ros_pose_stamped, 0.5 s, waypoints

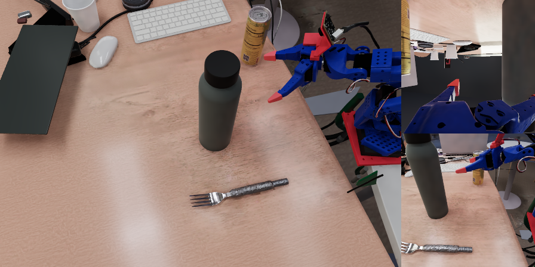R 242 -66 160, 92 -25 -30, 27 96 1, 90. Camera 350 320 605, 3 -45 -89, -100 -7 0
pose: {position: {x: 0.2416, y: -0.0655, z: 0.1602}, orientation: {x: 0.112, y: 0.800, z: -0.076, w: 0.585}}
gripper: {position: 0.0898}

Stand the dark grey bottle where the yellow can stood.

pose: {position: {x: 0.2647, y: -0.0115, z: 0.1824}, orientation: {x: 0.022, y: 0.776, z: -0.014, w: 0.630}}
gripper: {position: 0.0906}
